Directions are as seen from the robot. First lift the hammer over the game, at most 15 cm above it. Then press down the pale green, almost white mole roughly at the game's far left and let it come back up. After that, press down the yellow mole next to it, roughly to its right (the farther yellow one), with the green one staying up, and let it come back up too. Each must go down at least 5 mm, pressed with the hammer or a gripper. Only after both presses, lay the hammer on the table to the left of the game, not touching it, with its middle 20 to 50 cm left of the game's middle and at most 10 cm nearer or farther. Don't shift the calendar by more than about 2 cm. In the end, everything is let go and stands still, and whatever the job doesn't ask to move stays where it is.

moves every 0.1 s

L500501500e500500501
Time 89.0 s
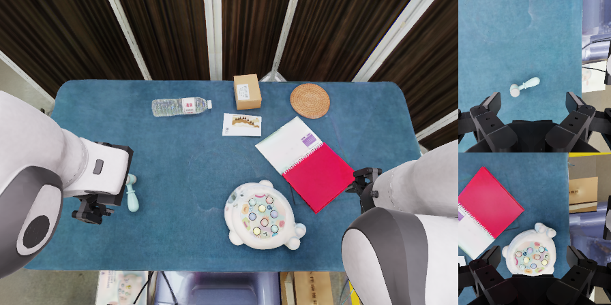C568 R565634268500600501490501401085e554549150 L441631281500600504489504401085e429550160

L499503502500497500500e500499503
L498507504500493499500e499497506
L497511507500489499500e499495510
L496515508499486499500e498494513
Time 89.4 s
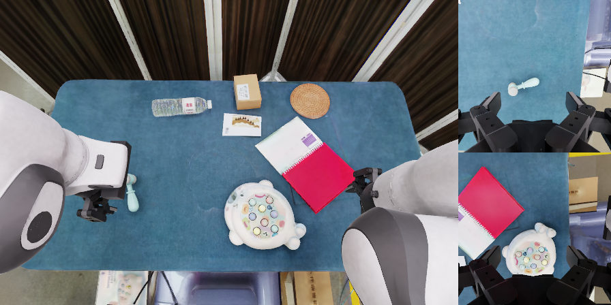C568 R565634268500600501490501401085e554549150 L440634282500600504502504400085e429549162

L495517509499484499500e498493516
L495519510500481498500e497493517
L494522511500479498500e497493518
L494524510499477499500e497493521
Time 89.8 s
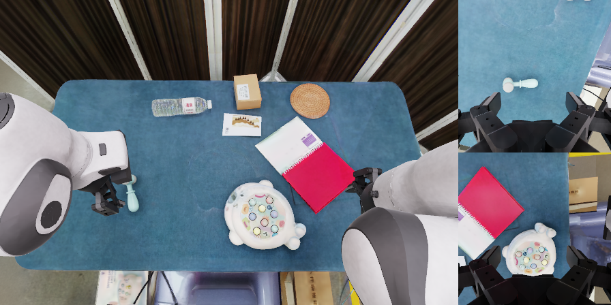C568 R565634268500600501490501401085e554549150 L437643286502600503531503405085e428547169

L493526511499475499500e497492524
L492527510499474499500e497493524
L491529508499474499500e497494524
L491530507499473499500e497494525
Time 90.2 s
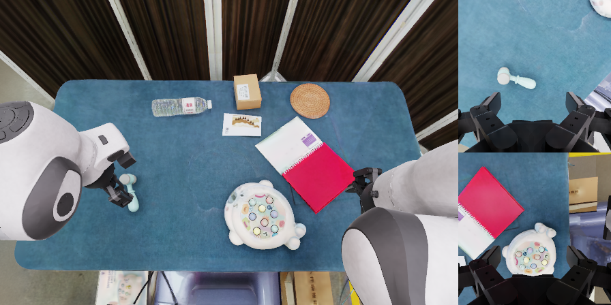C568 R565634268500600501490501401085e554549150 L434654289502600502565500424085e427544178

L491530507499472500500e497495526
L491530505499472500500e498496526
L490529504499472500500e499496526
L490529502499473500500e499497525
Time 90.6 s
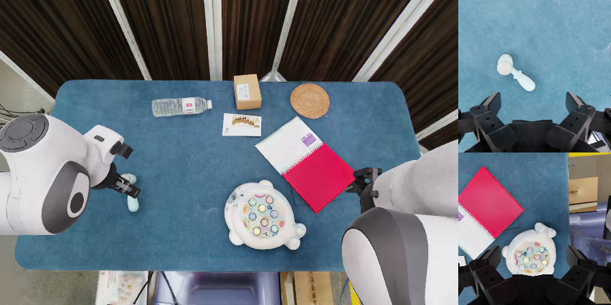C568 R565634268500600501490501401085e554549150 L430666291502600501591498458085e427542189

L490528501499474500500e499498525
L491526500499475501500e499499524
L491525499499476501500e500500522
L491523498499478501500e500500521
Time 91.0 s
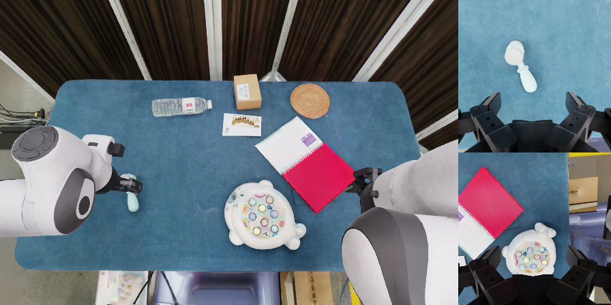C568 R565634268500600501490501401085e554549150 L426676290501600500600499494085e427542198

L491521499500480501500e500500519
L492518498500482501500e500501516
L494515498500485501500e500501514
L495511498500489501500e500501511
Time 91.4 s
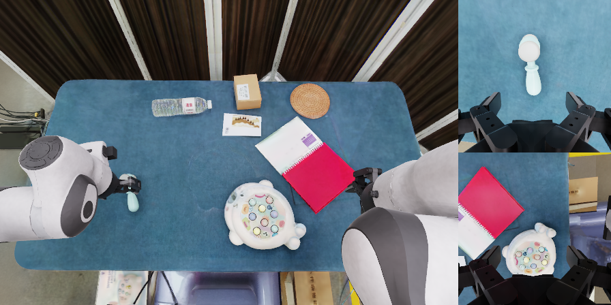C568 R565634268500600501490501401085e554549150 L423683289500600500598500518085e427542204

L496508499500492501500e500501508
L498505499500495501500e500501505
L499503500e500500503
hold
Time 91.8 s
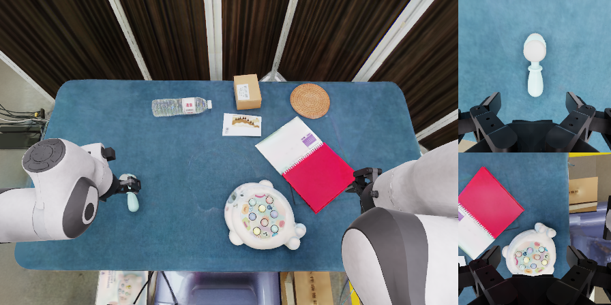C568 R565634268500600501490501401085e554549150 L422685289500600500597500524085e427542206

hold
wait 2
L501512500500500500491
L501522500500499500491
L502532499500499500481
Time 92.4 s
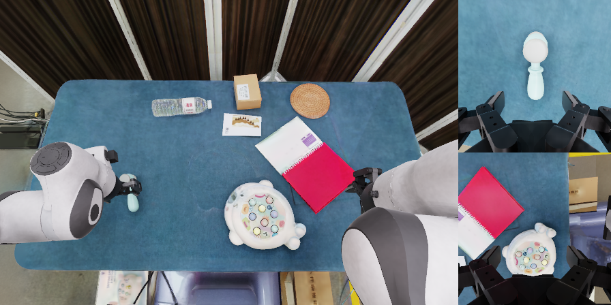C568 R565634268500600501490501401085e554549150 L422691289499600500597501525074e428543211

L502529500500500500486
L501523501500500499490
L501514501
L501512501500500499490
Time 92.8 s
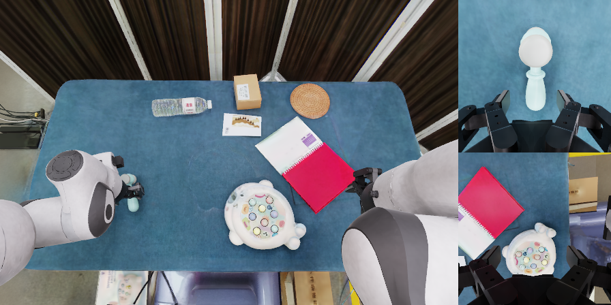C568 R565634268500600501490501401085e554549150 L422699289500600499597501525060e431546223

L501511501500500500490
L500511501500500500494
L500509501
L501507500
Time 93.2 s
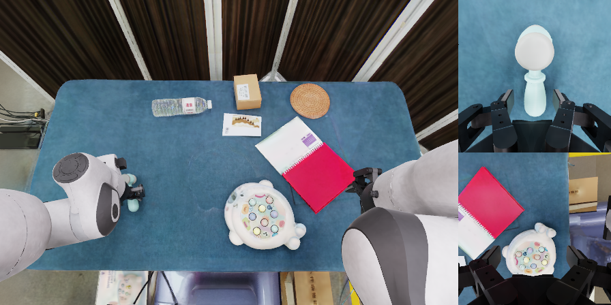C568 R565634268500600501490501401085e554549150 L422703289499600499597501525052e433548227

L501507500
L500508501
L500505501
L500503501500500500460
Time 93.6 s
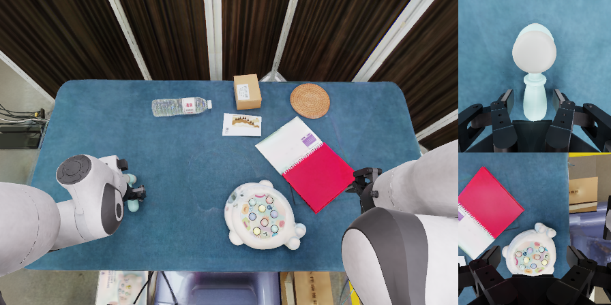C568 R565634268500600501490501401085e554549150 L422706289499600499597501525050e433549230

L500503500501500500460
L501502500501500500460
L501502499500500499461
L501500500499500499470
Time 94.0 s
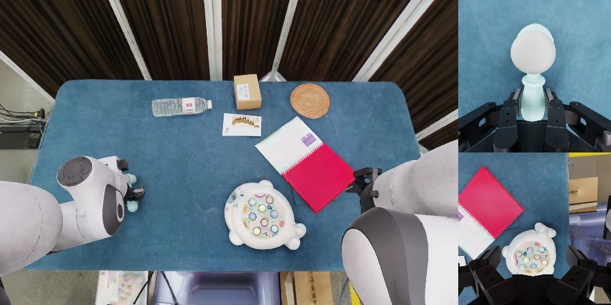C568 R565634268500600501490501401085e554549150 L422707289499600500597501525029e434549231

L501500500499500499471
L501500500500500500471
hold
hold
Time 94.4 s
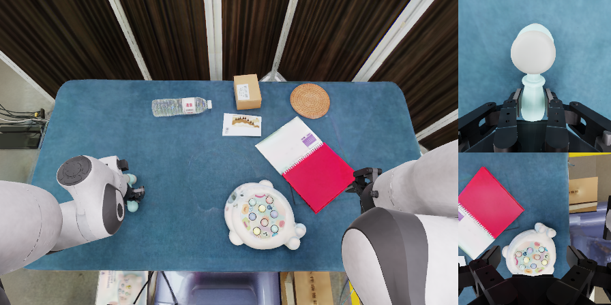C568 R565634268500600501490501401085e554549150 L422707289500600500597500525029e433549231

hold
hold
L500489499498500499490
L500477499496500499490
L499456500494500498490
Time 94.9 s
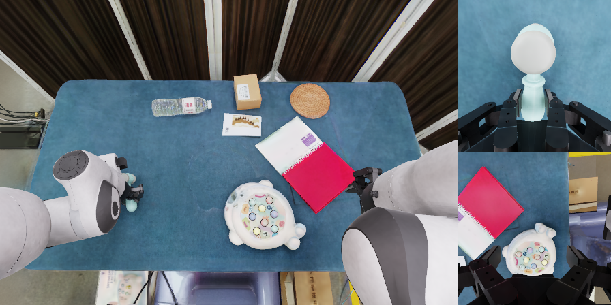C568 R565634268500600501490501401085e554549150 L423701289501600496597500525029e432547225

L499446500492500498490
L509445497491500498490
L519450496491500498490
L531471494494500499490
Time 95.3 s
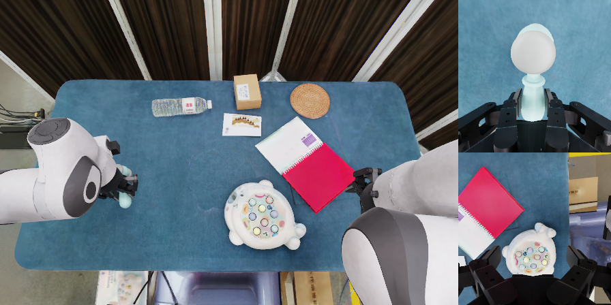C568 R565634268500600501490501401085e554549150 L426682288503599486597500525029e428542207

L534488493497500499490
L536498492
L523498495
L522496497499499499490
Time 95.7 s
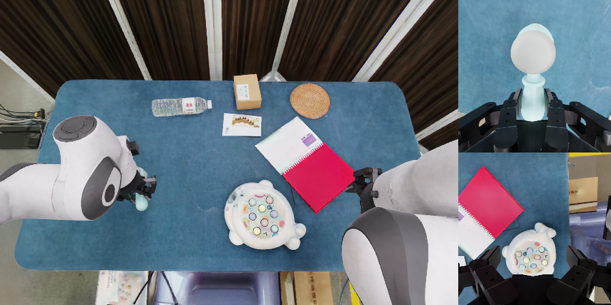C568 R565634268500600501490501401085e554549150 L439678285504599483597501525029e429542203

L527499494
L539499493
L526499497
L521500496
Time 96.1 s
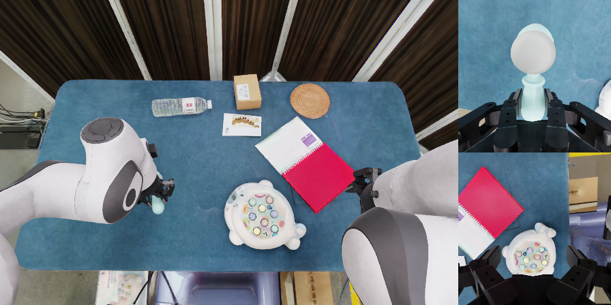C568 R565634268500600501490501401085e554549150 L451678283504598482597501525029e431542203

L525500495499500499490
L539499493
L527499496
L521499497
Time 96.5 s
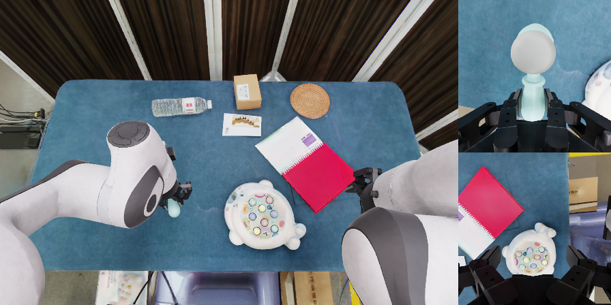C568 R565634268500600501490501401085e554549150 L463678280504598481597501525029e433542204

L525500496498499499490
L539500493
L527500496
L522499497
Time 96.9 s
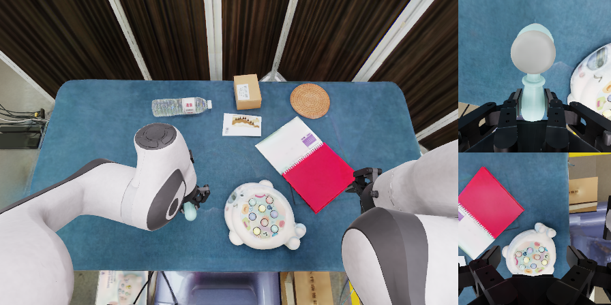C568 R565634268500600501490501401085e554549150 L474678278504598479597501525029e435542206

L525498496
L539498494499500499490
L527500496
L522501498
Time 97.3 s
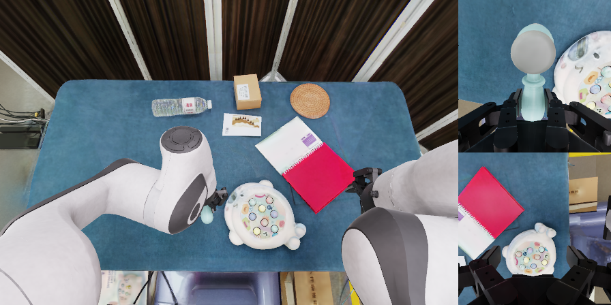C568 R565634268500600501490501401085e554549150 L486678276505598479597501525029e438543207

L525499496499500499490
L539498493
L527500496
L522500498498499500490
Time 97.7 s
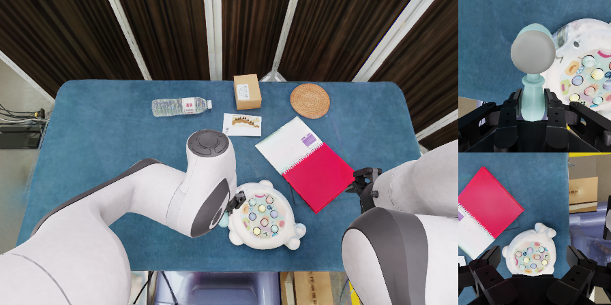C568 R565634268500600501490501401085e554549150 L497677274505597478597501525029e441543209

L526499497
L538498493
L527500495
L521500497499500499490
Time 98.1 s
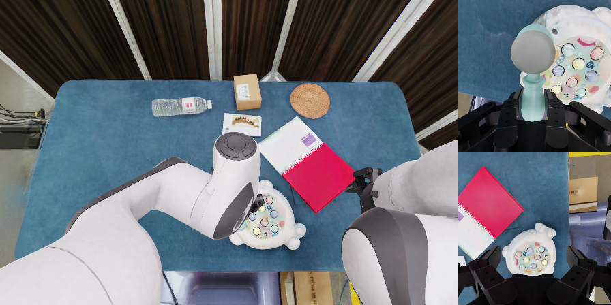C568 R565634268500600501490501401085e554549150 L508677271505597476597501526029e446544212

L523499498
L530499495
L525500495499500500490
L512500499
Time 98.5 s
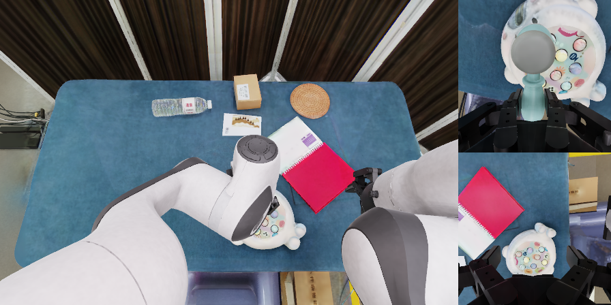C568 R565634268500600501490501401085e554549150 L518677270506597476597501525029e449545215

L510499500
L511498498
L512499498
L509499499499500499490
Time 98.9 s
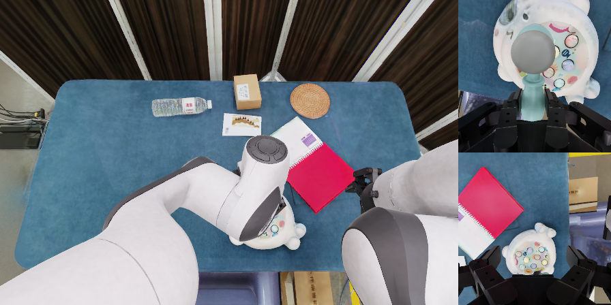C568 R565634268500600501490501401085e554549150 L522677269506597475597501525029e451546216

L508500500
L508499499
L509499499
L508499499
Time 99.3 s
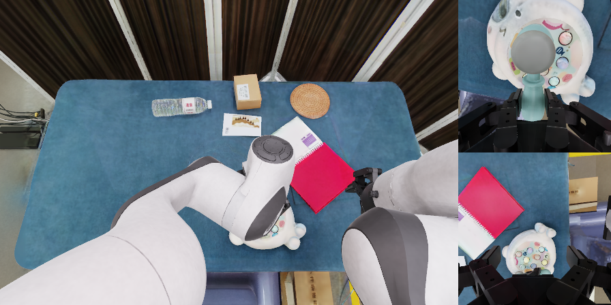C568 R565634268500600501490501401085e554549150 L525677268506597475597500525029e452547216

L504499500
hold
hold
hold
L498506500
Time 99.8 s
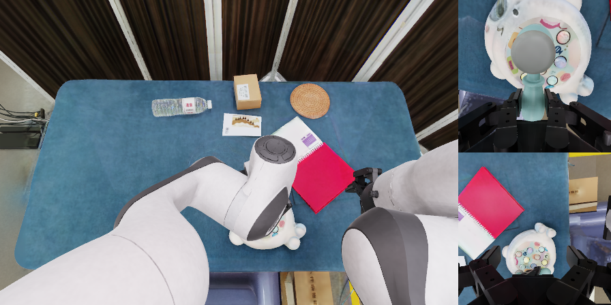C568 R565634268500600501490501401085e554549150 L526677268506597475597500525029e453547217

L497512499
L497518499
L498517500
L499513500
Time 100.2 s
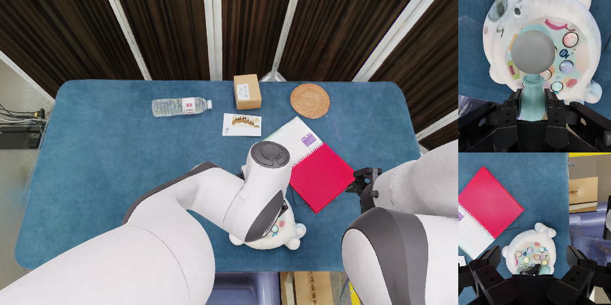C568 R565634268500600501490501401085e554549150 L524683268506597475597501525029e454548219

L499508500
L500507500
L501507501
L501508501
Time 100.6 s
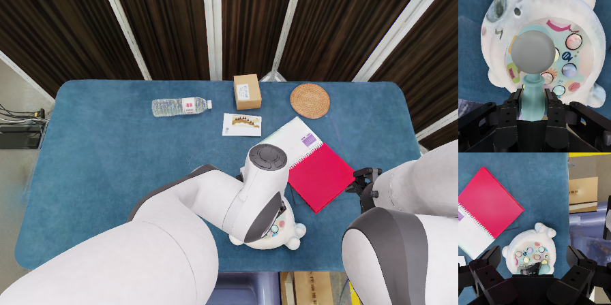C568 R565634268500600501490501401085e554549150 L524686268506597475597501525029e456549221

L501508500
L501508500
L501506500
L501504500
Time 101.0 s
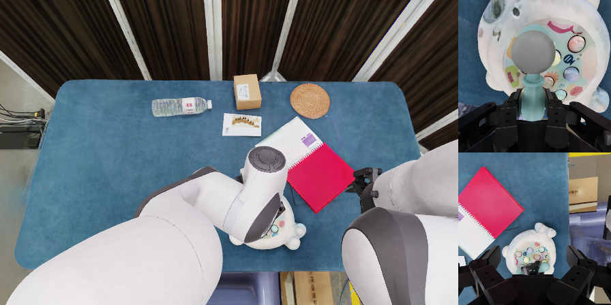C568 R565634268500600501490501401085e554549150 L524689268506597475597501525029e457550222

hold
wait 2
L501491500
L501481499
L508479494
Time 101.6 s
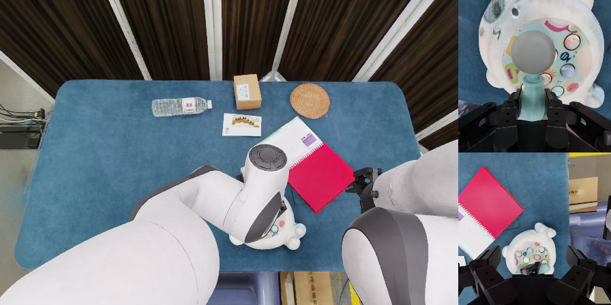C568 R565634268500600501490501401085e554549150 L525685268507597475597500525029e456549221

L515485489
L518499488
L515505491
L511505495
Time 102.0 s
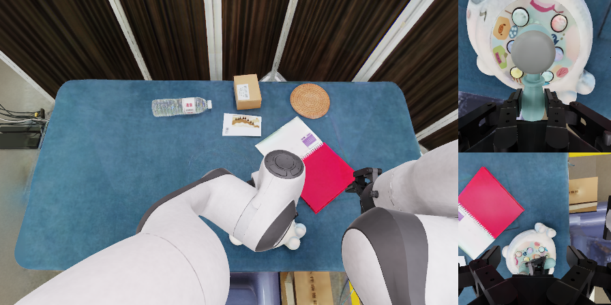C568 R565634268500600501490501401085e554549150 L531683264507596475597500525029e456548219

L506503497
L503504499
L500507501
L500509501
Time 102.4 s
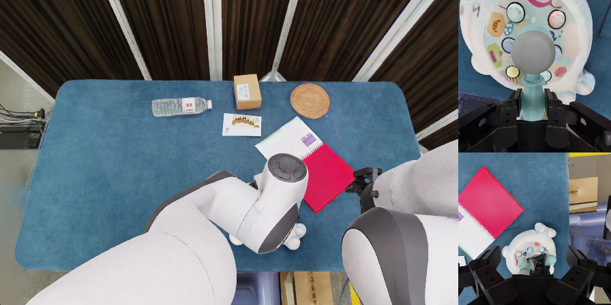C568 R565634268500600501490501401085e554549150 L532686263506596475597500525029e458549220

L501508500
L501507500
L501507500
L501506500
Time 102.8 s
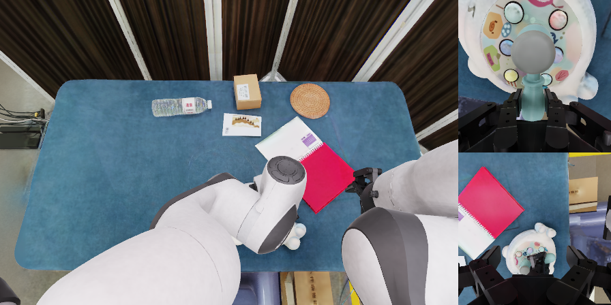C568 R565634268500600501490501401085e554549150 L532689263506597475597500525029e459550222

L501503500
hold
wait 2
L501489500
L500478500
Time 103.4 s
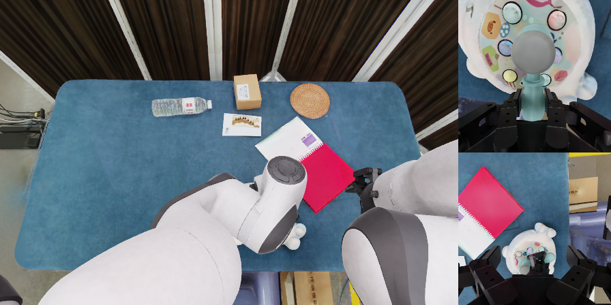C568 R565634268500600501490501401085e554549150 L533687263507597475597500525029e458550221

L484469500501500501490
L468469502502500502490
L457486504503500502490
L460499503503500502490
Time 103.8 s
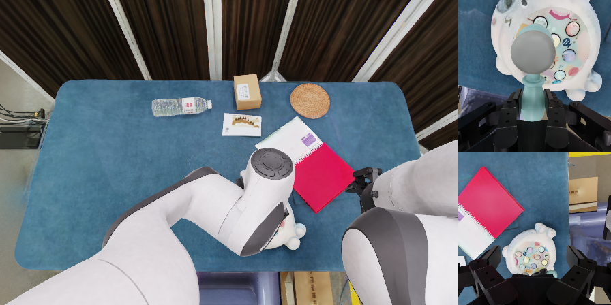C568 R565634268500600501490501401085e554549150 L521678264505597477597501525029e449545213

L463507502503500502490
L477503502
L476499503503500500490
L471501502503500501490
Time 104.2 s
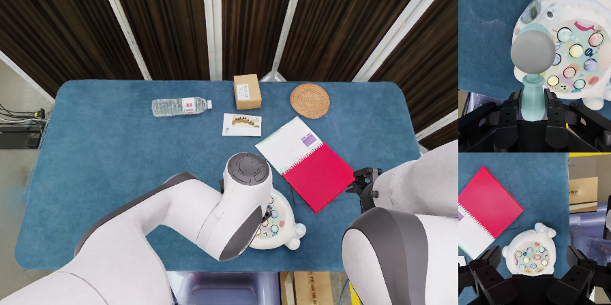C568 R565634268500600501490501401085e554549150 L513679265504598480597501525029e446544210

L460504503504500502490
L474501502
L478500502502500501490
L472502502502500501490
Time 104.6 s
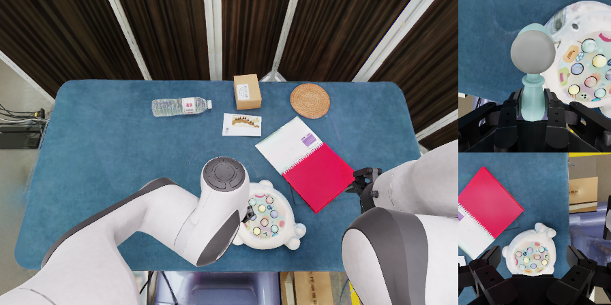C568 R565634268500600501490501401085e554549150 L500680266502599484597502526029e441543205

L459504503504500501490
L473501503503500500490
L477501501502500501490
L473502503502500502490
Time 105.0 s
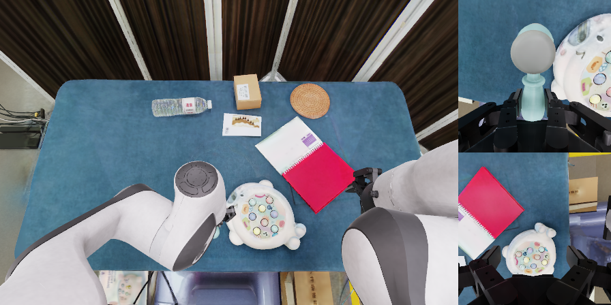C568 R565634268500600501490501401085e554549150 L490681267502599487597501526029e437542202

L460504503504500502490
L474502501503501501490
L480508500503501501490
L478515503503500501490
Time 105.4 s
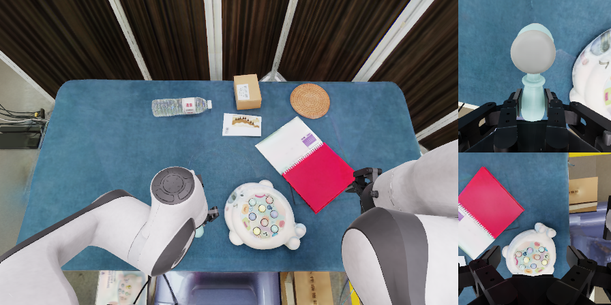C568 R565634268500600501490501401085e554549150 L477684268500600492597502526029e434542200

L467522504503499501490
L475528502503500501490
L489528502
L497528501502500501490
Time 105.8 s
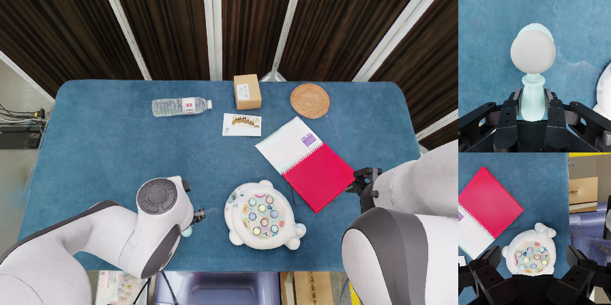C568 R565634268500600501490501401085e554549150 L469695268499600495597502526029e437542207

L496522501
L497511501
L497509500
L499509501501501501490
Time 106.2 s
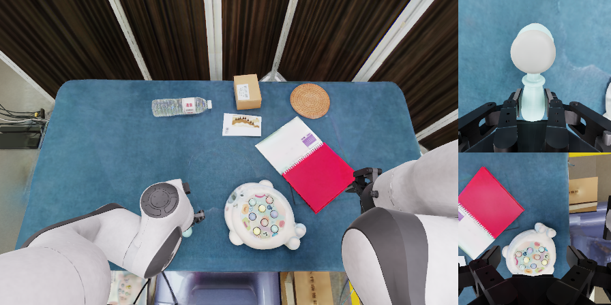C568 R565634268500600501490501401085e554549150 L468700269499600496597503526029e441544214

L499512501
L499510501
L499507501
L499507501
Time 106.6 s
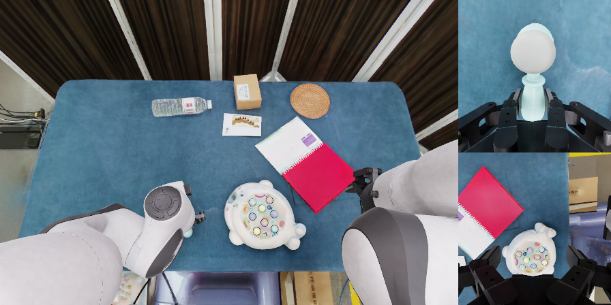C568 R565634268500600501490501401085e554549150 L468704269498600496597503526029e443545219

L499508501
L499507501501500500490
L499503501
L499501500
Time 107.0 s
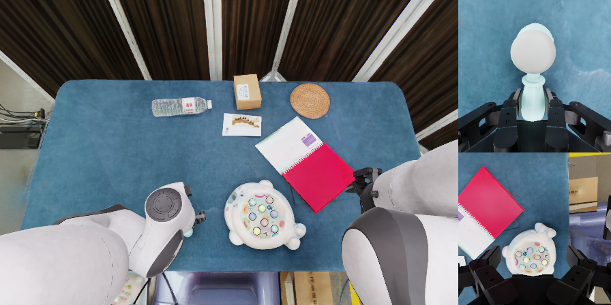C568 R565634268500600501490501401085e554549150 L468706269498600497597503526029e445547222

hold
hold
L500500499500500500533
L500500499500500500533
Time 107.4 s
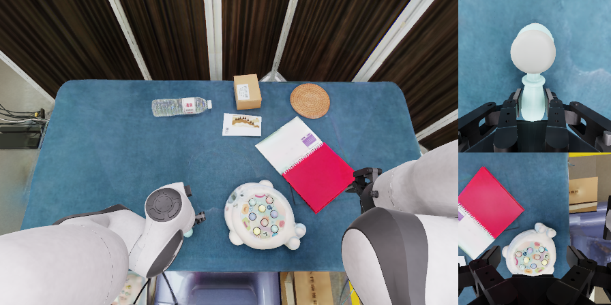C568 R565634268500600501490501401085e554549150 L468706269498600497597503526034e445547222

L500499500500500500533
L500499500500499500524
L500495500500499500515
L500492500500500500507
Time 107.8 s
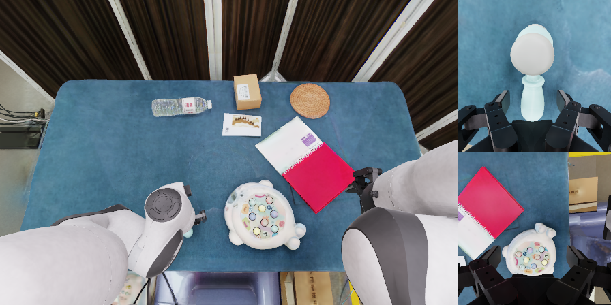C568 R565634268500600501490501401085e554549150 L468706269498600497596503526062e444546221

L500483500
L499478500
L500469500500500500513
L499465499500500500513
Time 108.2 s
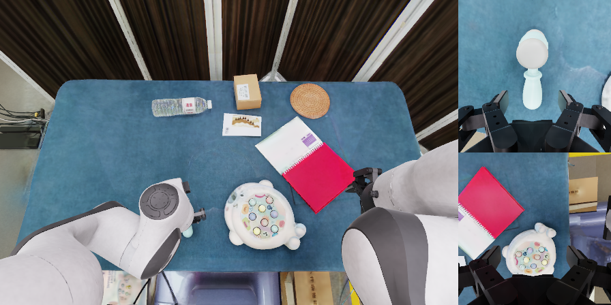C568 R565634268500600501490501401085e554549150 L468695269498600498597502526070e438543209

L500464499499500501519
L500466499499500501510
L500473500499500500509
L500479500
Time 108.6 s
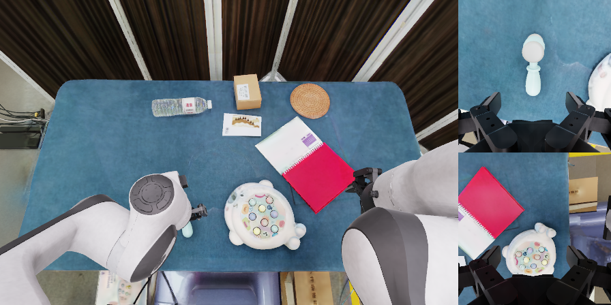C568 R565634268500600501490501401085e554549150 L468684270498600498597503526085e431542195

L500490499
L500497500
hold
hold
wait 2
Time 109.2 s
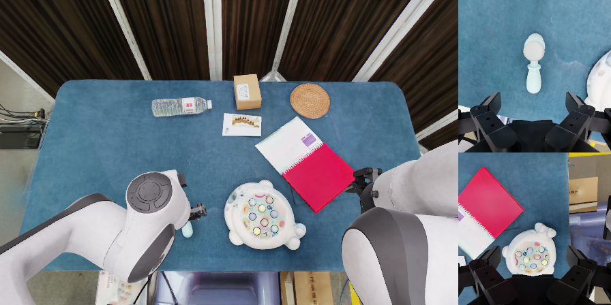C568 R565634268500600501490501401085e554549150 L468681269498600497597503526085e429542192

hold
hold
hold
hold
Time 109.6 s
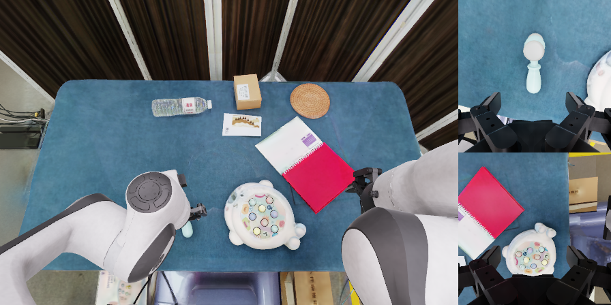C568 R565634268500600501490501401085e554549150 L468681269498600497597503526085e429542192

hold
hold
hold
hold
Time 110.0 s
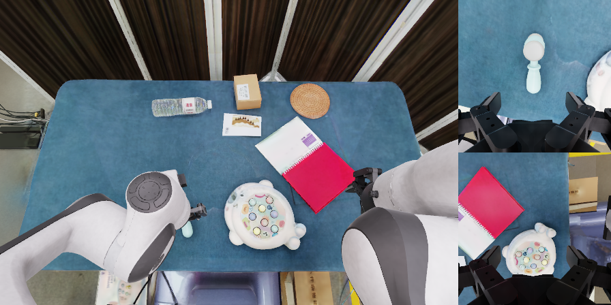C568 R565634268500600501490501401085e554549150 L468681269498600497597503526085e429542192

hold
hold
